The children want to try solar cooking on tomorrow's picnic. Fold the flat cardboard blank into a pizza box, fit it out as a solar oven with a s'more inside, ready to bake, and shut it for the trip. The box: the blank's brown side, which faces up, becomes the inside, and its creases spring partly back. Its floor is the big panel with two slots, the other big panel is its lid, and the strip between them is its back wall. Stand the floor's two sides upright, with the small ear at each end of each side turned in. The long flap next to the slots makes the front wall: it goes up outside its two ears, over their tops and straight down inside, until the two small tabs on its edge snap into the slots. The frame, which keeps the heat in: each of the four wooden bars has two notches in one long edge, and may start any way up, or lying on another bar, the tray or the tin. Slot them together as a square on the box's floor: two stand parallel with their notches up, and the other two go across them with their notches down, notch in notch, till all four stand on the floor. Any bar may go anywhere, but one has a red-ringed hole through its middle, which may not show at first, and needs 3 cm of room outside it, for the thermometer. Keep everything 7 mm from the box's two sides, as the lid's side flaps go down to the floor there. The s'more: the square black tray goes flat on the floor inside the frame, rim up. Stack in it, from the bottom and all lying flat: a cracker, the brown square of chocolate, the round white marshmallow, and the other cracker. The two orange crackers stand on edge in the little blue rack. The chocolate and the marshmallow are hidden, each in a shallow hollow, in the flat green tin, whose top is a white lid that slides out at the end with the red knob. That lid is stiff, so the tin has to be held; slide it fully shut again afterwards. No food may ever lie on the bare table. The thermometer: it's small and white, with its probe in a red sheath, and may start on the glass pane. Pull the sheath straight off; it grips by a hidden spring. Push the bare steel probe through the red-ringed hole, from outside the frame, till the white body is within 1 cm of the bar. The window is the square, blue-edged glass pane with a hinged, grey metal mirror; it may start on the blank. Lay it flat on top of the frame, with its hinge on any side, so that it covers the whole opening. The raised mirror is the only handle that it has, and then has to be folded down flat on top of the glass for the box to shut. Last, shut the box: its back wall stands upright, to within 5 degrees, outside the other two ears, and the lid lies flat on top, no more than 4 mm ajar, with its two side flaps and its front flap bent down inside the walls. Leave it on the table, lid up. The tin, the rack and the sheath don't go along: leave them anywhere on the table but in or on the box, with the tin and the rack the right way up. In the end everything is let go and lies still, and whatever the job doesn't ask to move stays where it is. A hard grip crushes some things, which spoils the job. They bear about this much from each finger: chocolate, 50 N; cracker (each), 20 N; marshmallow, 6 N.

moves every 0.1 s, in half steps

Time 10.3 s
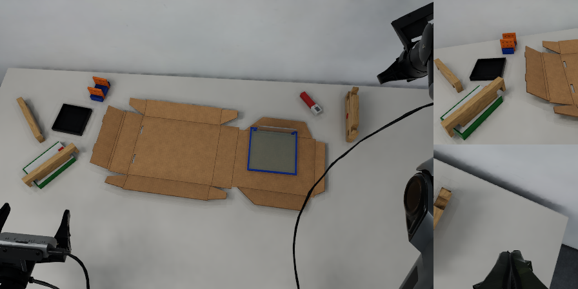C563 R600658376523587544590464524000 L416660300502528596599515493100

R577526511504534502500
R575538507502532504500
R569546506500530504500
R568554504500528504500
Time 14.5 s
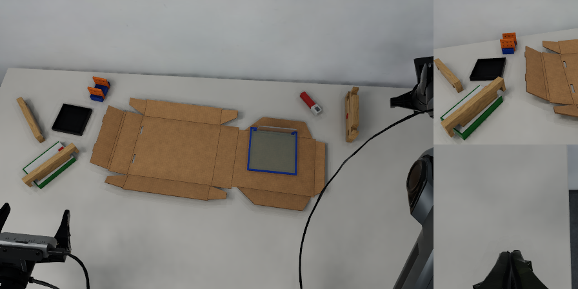C563 R622691374532590529595469491000 L416660300502528596599515493100

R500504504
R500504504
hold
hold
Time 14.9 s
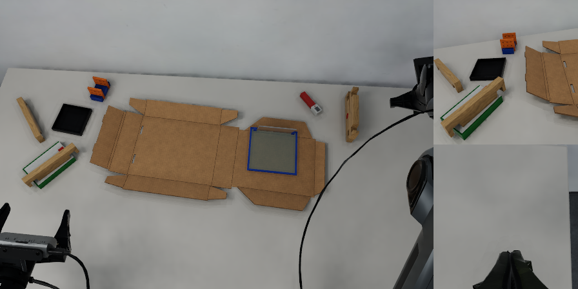C563 R623692374533590530595469491000 L416660300502528596599515493100

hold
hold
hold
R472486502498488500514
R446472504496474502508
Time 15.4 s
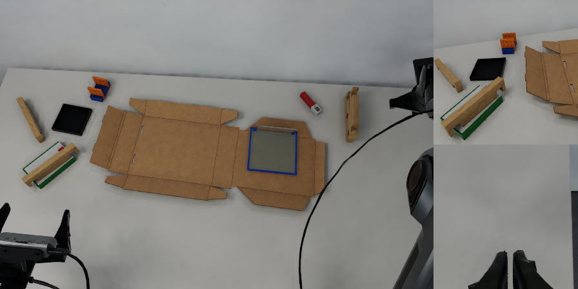C563 R622692374532590530595469493007 L416660300502528596599515493100

R436464504496470502500
R420450507498464502500
R410448506496462502500
R422458501496466502500
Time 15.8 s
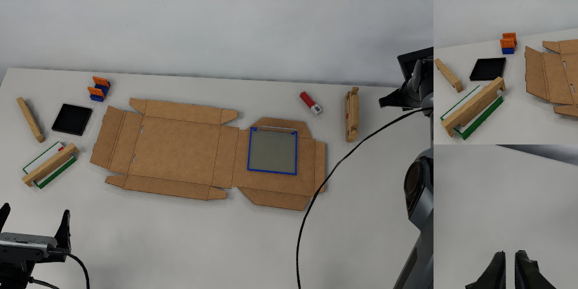C563 R611687375525591534595470511007 L416660300502528596599515493100

R418464497496464502510
R411466494494462504510
R425468493496468502505
R421468493496464502506
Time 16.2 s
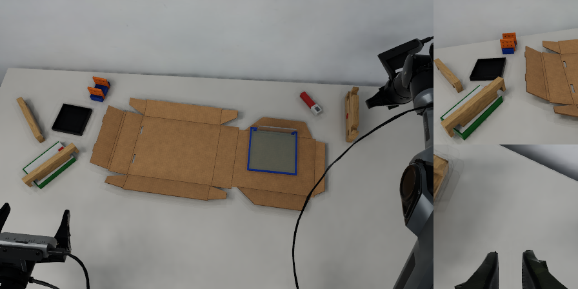C563 R600683375518592536591471529017 L416660300502528596599515493100

R413468490498462502506
R425472491498466502500
R419472489498464504506
R413468490498460504506
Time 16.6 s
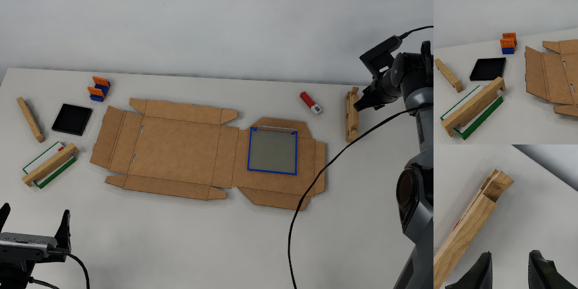C563 R591681374511592537586472543024 L416660300502528596599515493100

R427472489498466502500
R421472485498464502506
R414472480500462502506
R427476481500466502500
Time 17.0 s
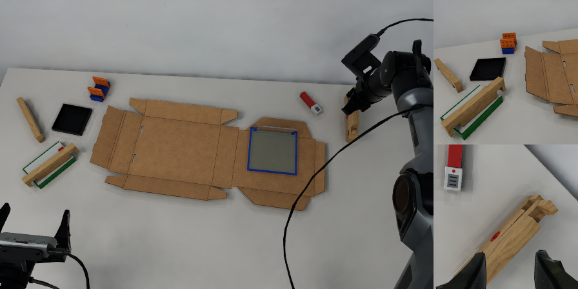C563 R580678373503592538576473559032 L416660300502528596599515493100

R422474477500464502506
R416472475502460504506
R430474479502466504500
R424472477504464504506
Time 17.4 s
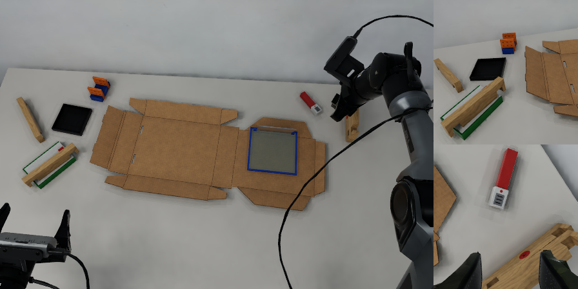C563 R567675369494592538562474574039 L416660300502528596599515493100

R418472473504460502506
R430476477504466502500
R424476475506464502506
R420476469506460504506
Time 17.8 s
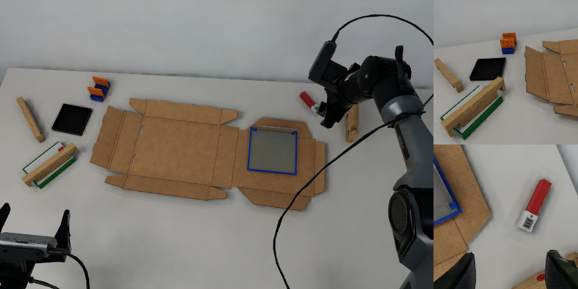C563 R557674365487592537547474584047 L416660300502528596599515493100

R434478476506468504500
R432480476508466503506
R434482476508468503506
R434484474508468503500
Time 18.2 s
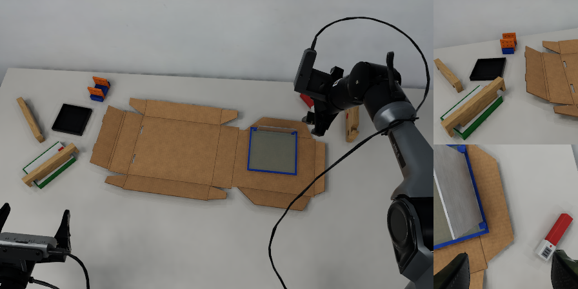C563 R548673361479591535532472590054 L416660300502528596599515493100

R451484483506476504500
R459486485506480504506
R463488484508482501506
R463488482508484501500
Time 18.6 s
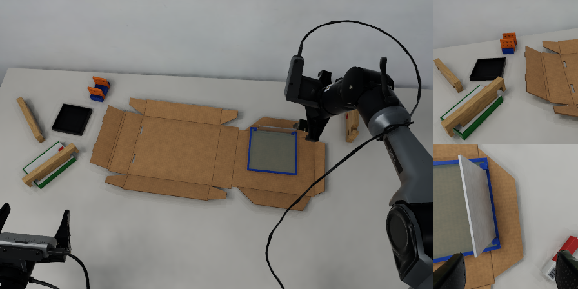C563 R543673359476591535524471593059 L416660300502528596599515493100

R465486486506484504500
R469486488506486504500
R471486490506488504500
R471488488504488504500
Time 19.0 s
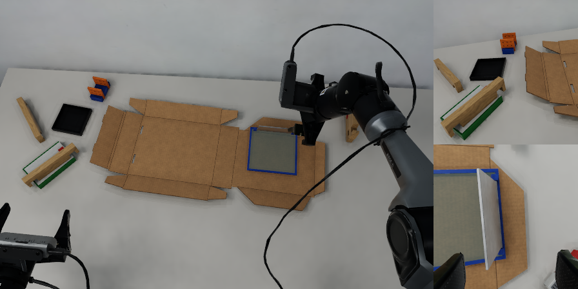C563 R540673357473590535517469593059 L416660300502528596599515493100

R471488488504488504500
R473486490504490504500
R480484493504492504500
R484484497504494502500
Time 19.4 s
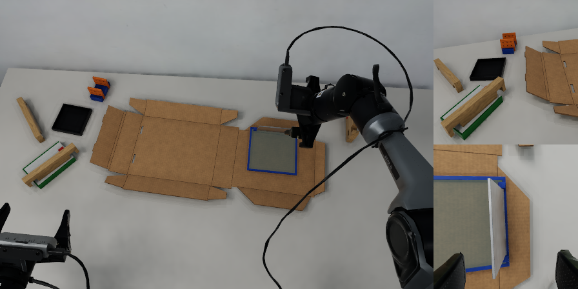C563 R538674355472590534514469594059 L416660300502528596599515493100

R486484497
R488484497
R488484499
R490488499
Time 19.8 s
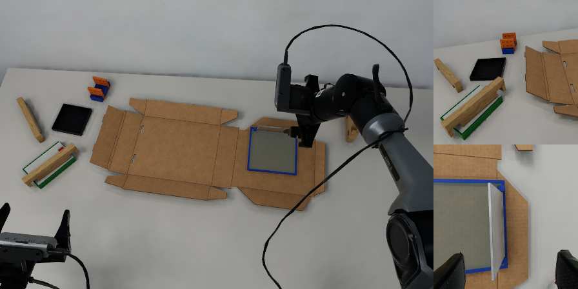C563 R537673355471589535513468594059 L416660300502528596599515493100

R494492498
R496496498
hold
hold
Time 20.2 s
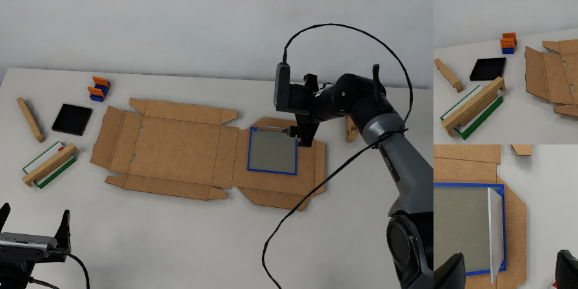C563 R536672355470589535512467594059 L416660300502528596599515493100

hold
hold
R492522507500500500485
R487544515500500500485
R483558519500498500480
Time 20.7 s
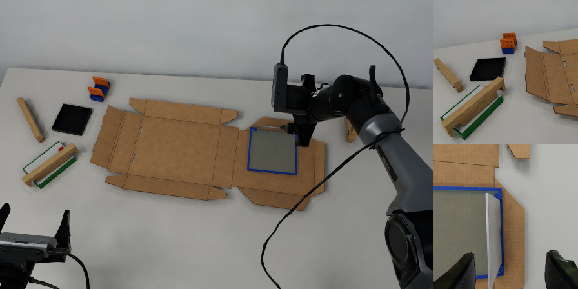C563 R534673356470588536512466593042 L416660300502528596599515493100

R485568519498498500486
R489562515498500500493
R493552511
R497544508
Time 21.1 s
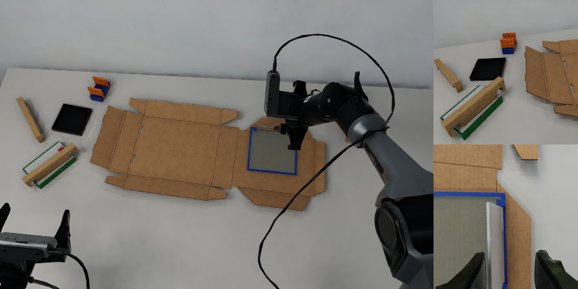C563 R533681358469588536511466593032 L416660300502528596599515493100

R498540506
R498534504
R498532504
R500532504
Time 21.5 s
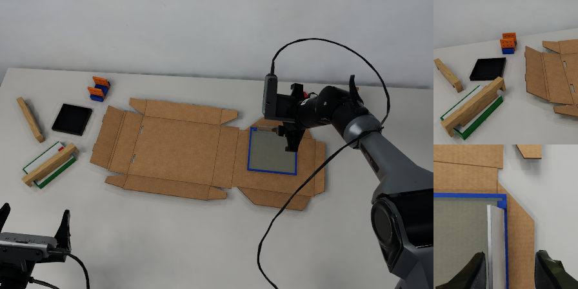C563 R532684359469588536512465593032 L416660300502528596599515493100

R500532502
R500534502
R500528502
R500524500
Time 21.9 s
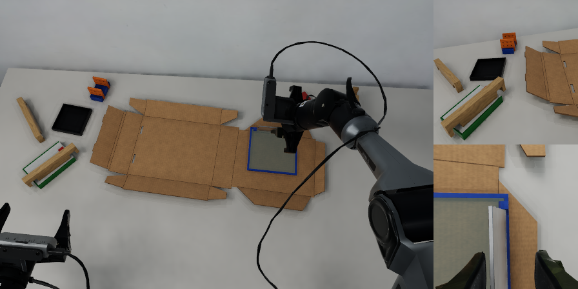C563 R532687360469588536512465593032 L416660300502528596599515493100

R502518500
R502516500
R502518498
R502518498496500498468
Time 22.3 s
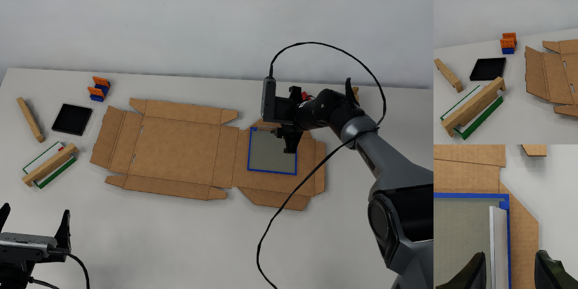C563 R532688360469588536512466593024 L416660300502528596599515493100

R502514498496500498468
R502508500498500500483
hold
hold
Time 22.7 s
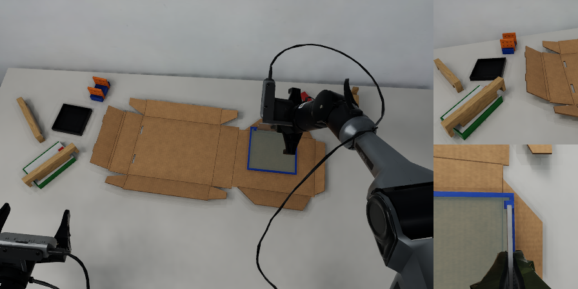C563 R532689359469588535511466594003 L416660300502528596599515493100

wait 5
R498486498
R498470498
R498448498
R500426500
R502434504
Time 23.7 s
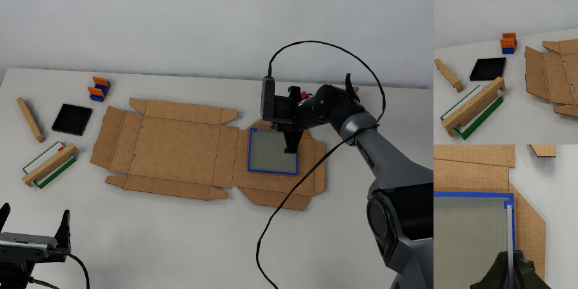C563 R531686358469590532510470595003 L416660300502528596599515493100

R502446506506502500498
R502460506506502500498
R502468504506502500498
R500468504506502502498
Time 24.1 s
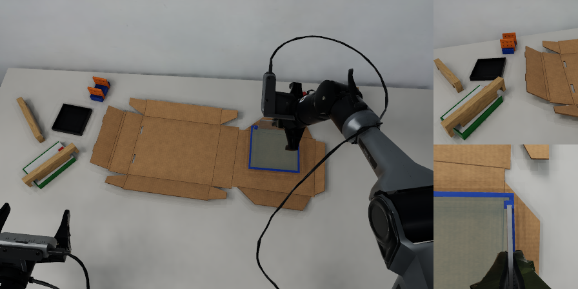C563 R532683358470590532510470595003 L416660300502528596599515493100

R500468506508502501498
R500472506506502502498
R500482504
R500492502
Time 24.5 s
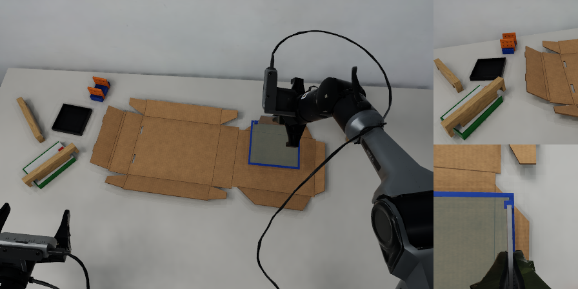C563 R531680359469589535511467594003 L416660300502528596599515493100

hold
hold
hold
R517460515500508500498
R534420530500518500498
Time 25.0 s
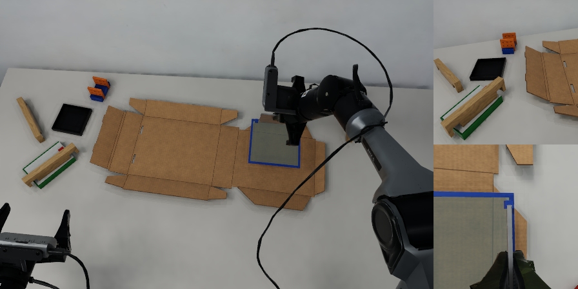C563 R532677360470589535512468594003 L416660300502528596599515493100

R553392537502530500498
R570386535502538500498
R586404528502544498498
R594424526500548498498
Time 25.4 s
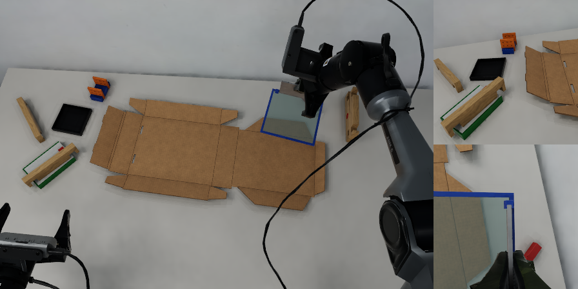C563 R543659367479588542531465589003 L416660300502528596599515493100

R594448524500548498498
R592464524500546500498
R569482519500534500498
R571494519500534500498
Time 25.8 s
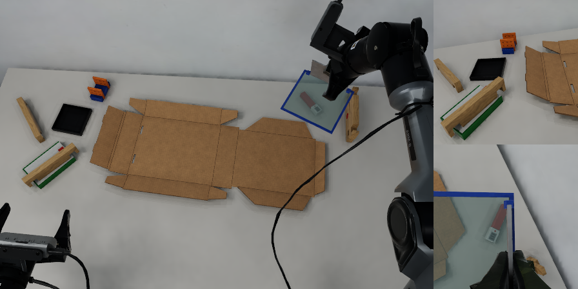C563 R555651370489588547549464579003 L416660300502528596599515493100

R576502523500536500498
R563508520498532500498
R574508521500534500498
R580508523500536500498
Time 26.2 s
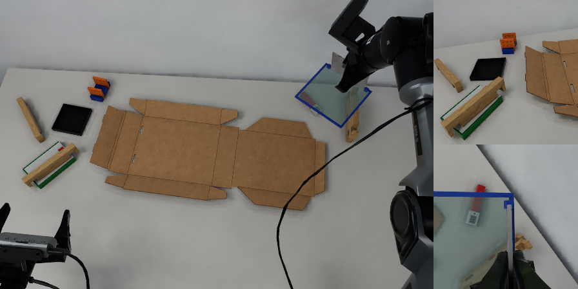C563 R565649373498587549563463569003 L416660300502528596599515493100

R567510520502530500498
R575512517502532500498
R581514517504536500498
R571512517504532500498
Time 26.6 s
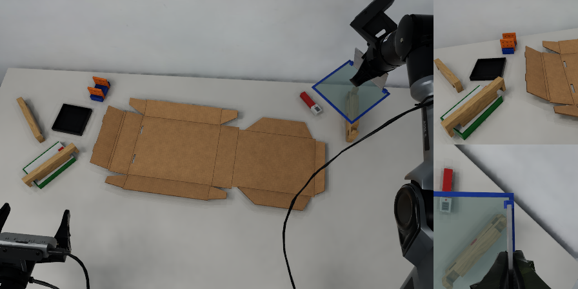C563 R578650374508587549576463554003 L416660300502528596599515493100

R577512517506534500498
R583514519508536499498
R573514517508530499498
R579520517506532500498
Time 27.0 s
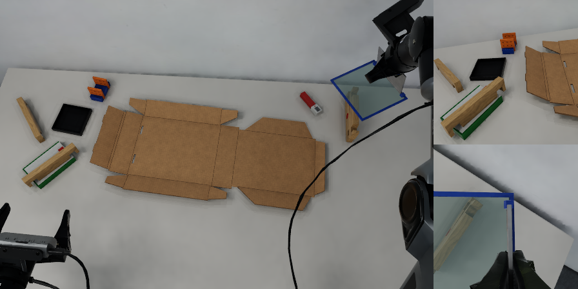C563 R588651375516586548584463540003 L416660300502528596599515493100

R583526517506534500498
R573524515506530500498
R575534513506530500498
R577542513504532500498
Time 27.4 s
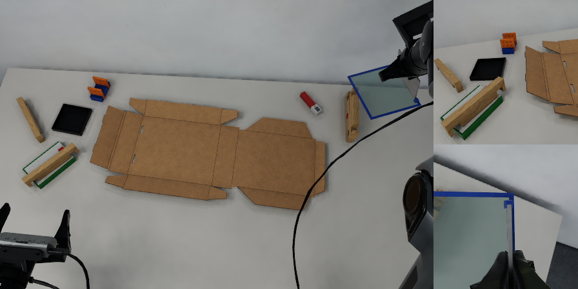C563 R600656376525586545590463522003 L416660300502528596599515493100

R577544513504532500498
R573558509500530502498
R569566508500528502498
R567572506498526502498
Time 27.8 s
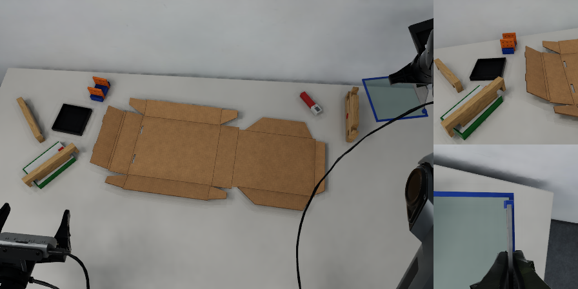C563 R610665375530587538593465507003 L416660300502528596599515493100

R549552507500518500498
R544554503500516500498
R544556503500516500498
R544560501500516502498
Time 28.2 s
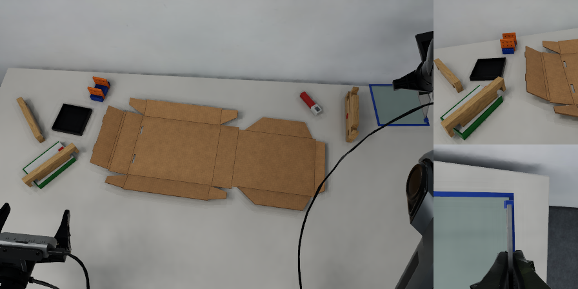C563 R616672375533588534594466497003 L416660300502528596599515493100

R542562497498516502498
R530546498498510500498
R520540501
R514536503
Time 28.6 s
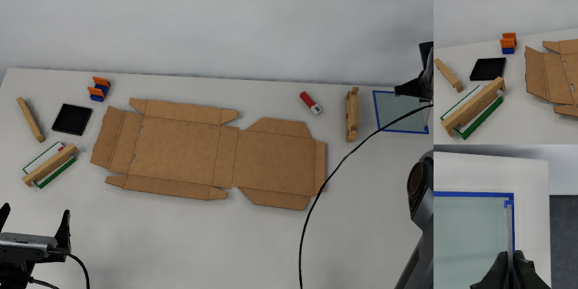C563 R620679374534589531594467492003 L416660300502528596599515493100

R514538503500502498498
R514538503
R514536501
R512534501
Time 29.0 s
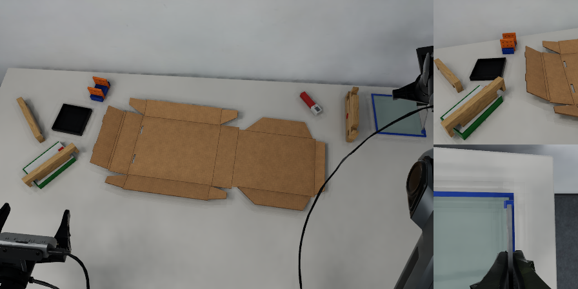C563 R620682374534589530594467491003 L416660300502528596599515493100

R512532501
R514530501
R512528501
R512522501
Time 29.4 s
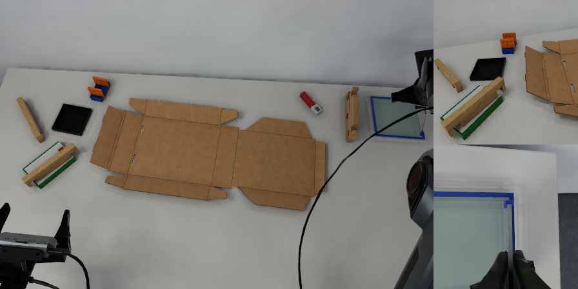C563 R621685374534589530594467491003 L416660300502528596599515493100

R510518501
R510516501
R510514501
R510514501
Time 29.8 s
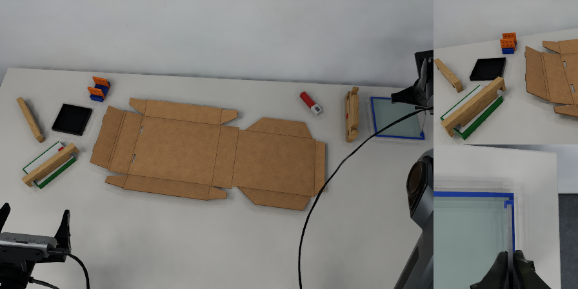C563 R621685374534589531594467491003 L416660300502528596599515493100

R508512501
R504510500
R502504500
hold
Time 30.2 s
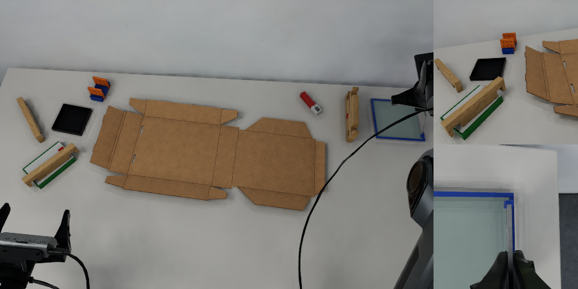C563 R622687374535589530594466492003 L416660300502528596599515493100

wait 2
R500504502
R500510502
R500512502
R500514500
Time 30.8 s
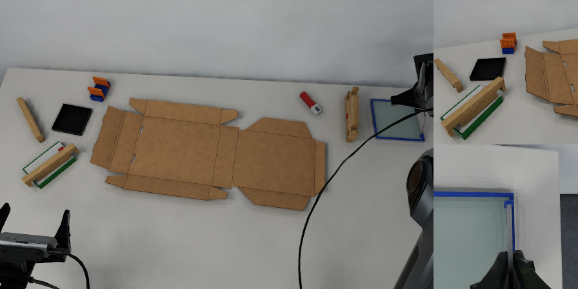C563 R622688374535589531594466492003 L416660300502528596599515493100

R500518500
R500514500
R500514500
R500518498
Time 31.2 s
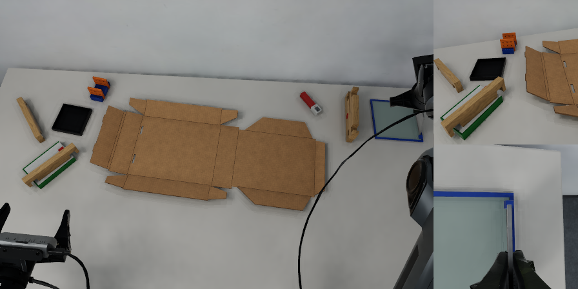C563 R622689375535588532594466491003 L416660300502528596599515493100

R498520496
R498518496
R500500500500500500498
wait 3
R500502498500500500524 L512494505491510509500
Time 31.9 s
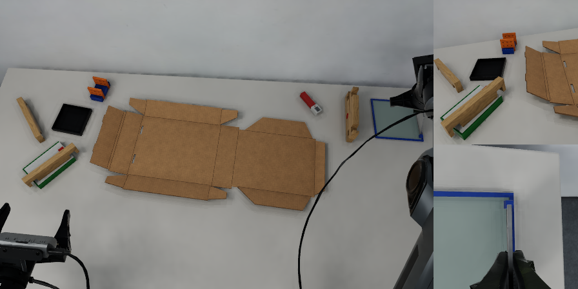C563 R623690375536588532593465491006 L416660300502529596599515493100

R500502498500500500524 L525488510481520517500
R492482499500500500516 L535482518476530524491
R484462497 L539480521476532528491
R476436498 L540486523476532526492
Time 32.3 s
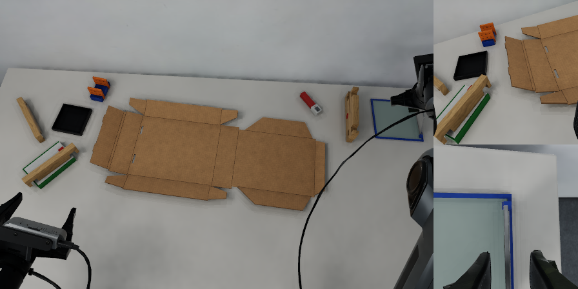C563 R623687375536587532593465490025 L421658303512542590594524476091

R470414500498498502500 L540490523478532526495
R472424502 L529492518483526519500
R447452510496486506500 L527494518485524517495
R423480517495476510500 L529498520485524515500
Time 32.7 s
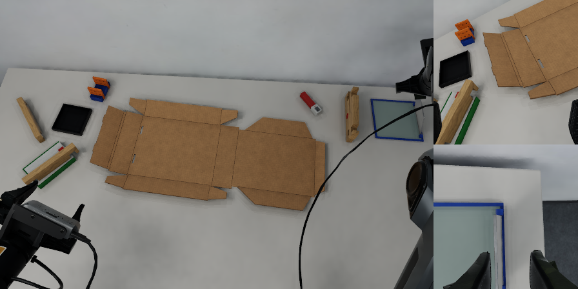C563 R619677376535587534594466492025 L427657306518553583586532461085

R405494524493470512500 L534498522485526513500
R398498527495468512506 L536498524487528513500
R395504525495468512506 L538498526487528513500
R399512521495468512500 L538498526487526513500
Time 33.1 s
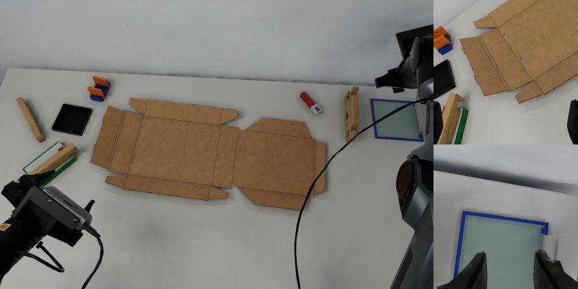C563 R605675381524589538595471508031 L432657310525561575577535446084

R399514519495466512500 L538502526487526513491
R397518517495466514500 L542506525487528515491
R399518515495466514500 L542508523489530515500
R397520515495466514505 L544510523489530513500
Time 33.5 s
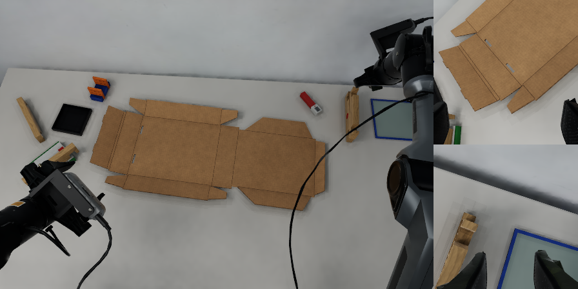C563 R591677384511591541594477524032 L438658314530568567565537433075

R397522513495466514505 L546514523489530513500
R398522511495468512500 L548514523487530513500
R396522507495466512500 L550518523487530513492
R394520505495466514500 L549520521487530513492
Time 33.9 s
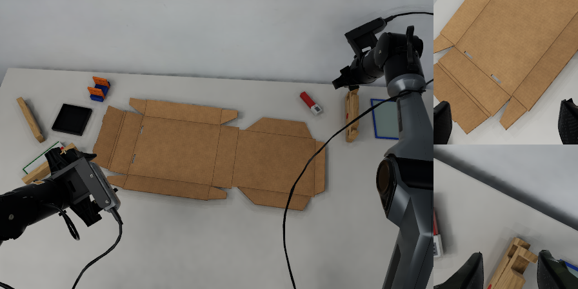C563 R579679387501591542591482538035 L444660318534574558552536423071

R398518505495466514500 L547522519489530511500
R396518501497466514506 L549528517489530511495
R394518499497466514506 L551528517489532511495
R396518497497466514500 L553530517489530511500
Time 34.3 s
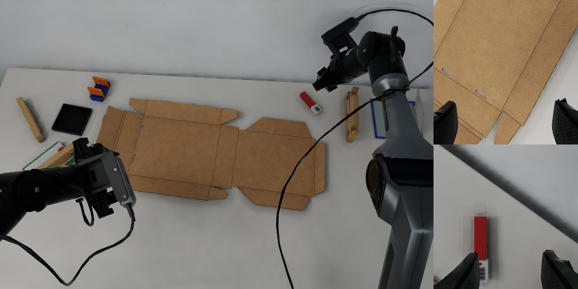C563 R562680388486590541583489554041 L452666322537581546534534412063

R393516495499466514500 L553532515489530509495
R393514491499466514500 L555536512489532509500
R395510491499466514500 L553536511489532509500
R395510489501466514505 L555540506489532509500
